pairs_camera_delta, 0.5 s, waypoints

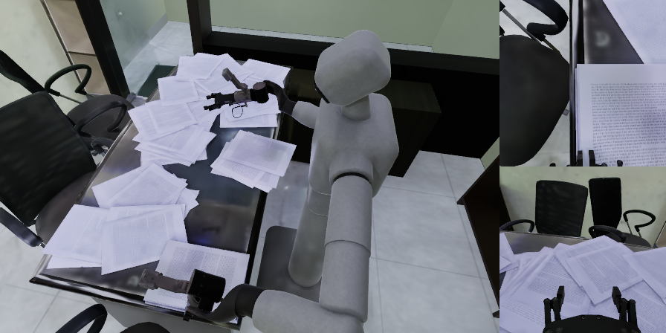R -195 -301 1400, -97 11 23, 6 -76 64, 71. L -184 421 911, -33 53 78, 19 -78 60, 9. Camera 1005, 1 -67 -74

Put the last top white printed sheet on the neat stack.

R: position x=+0 y=+0 z=+0 rotation rx=+0.0 ry=+0.1 rz=+0.1 | L: position x=-1 y=-24 z=-36 rotation rx=+0.0 ry=+0.1 rz=+0.0 grip=+8
